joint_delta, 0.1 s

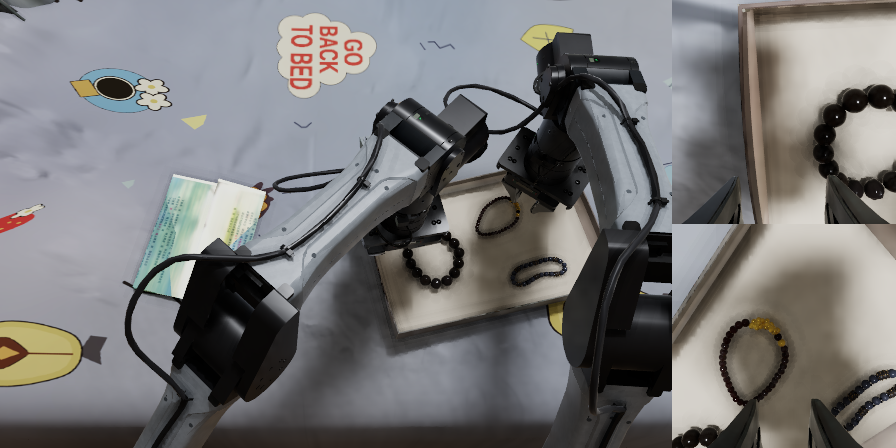R joints -4 119 104 -75 0 32, 398 -255 103, -1 1 -100, -59 -81 0, 26. L joints -43 136 130 -85 -2 -55, 338 -75 96, 1 4 -100, 20 -98 -3, 43. Camera -1 2 873, 43 -1 -91, 0 -100 0

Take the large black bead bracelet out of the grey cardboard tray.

R500500500500500500499 L492536559480511483499
